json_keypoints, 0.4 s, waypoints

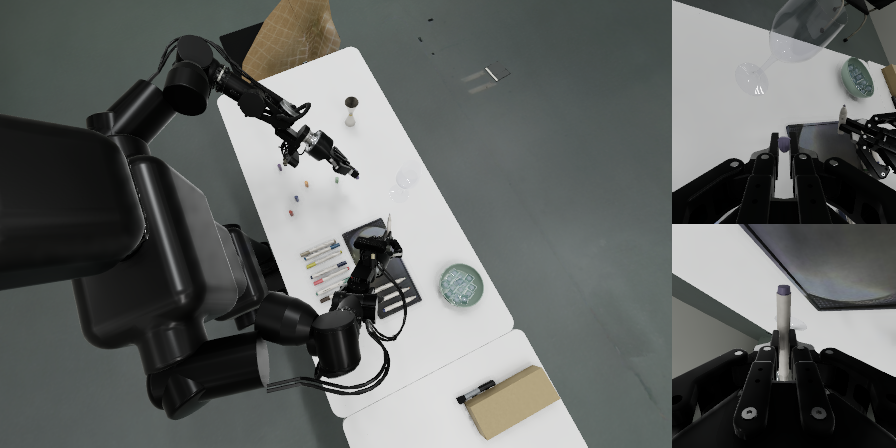R 502 -105 86, 65 47 -60, -73 61 -31, 11. L 481 102 150, 54 -60 -59, -22 -78 59, 12. Camera 266 -243 1012, 11 25 -96, 91 -41 0
{"right": {"points": [424.3, -161.0, 157.4, 513.6, -113.9, 90.7, 491.1, -95.2, 81.0]}, "left": {"points": [416.1, 174.1, 221.2, 477.5, 89.9, 159.6, 484.5, 114.6, 141.0]}}

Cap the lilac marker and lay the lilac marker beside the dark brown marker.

{"right": {"points": [432.5, -119.1, 132.5, 528.3, -54.3, 98.1, 512.9, -43.8, 83.3]}, "left": {"points": [447.6, 137.9, 221.9, 509.8, 47.3, 172.8, 514.6, 60.5, 158.5]}}
